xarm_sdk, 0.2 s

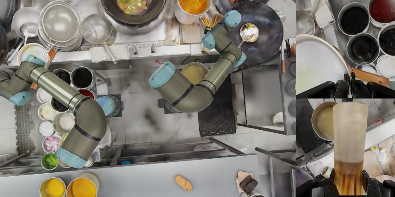R 395 -459 322, 9 -5 -100, 47 88 0, 47. L 216 610 402, 29 -9 -95, -91 27 -30, 5. Camera -13 9 1470, 4 -4 -100, -6 -100 4
right.set_servo_cartesian([394.7, -458.5, 322.4, -179.9, 5.6, 151.8])
right.set_gripper_position(458)
left.set_servo_cartesian([216.3, 610.0, 402.3, -162.5, -0.2, -106.7])
left.set_gripper_position(46)

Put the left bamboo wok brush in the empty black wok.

right.set_servo_cartesian([398.6, -539.7, 324.6, -180.2, 6.6, 147.7])
right.set_gripper_position(65)
left.set_servo_cartesian([146.9, 650.2, 401.2, -162.5, -0.2, -97.7])
left.set_gripper_position(0)
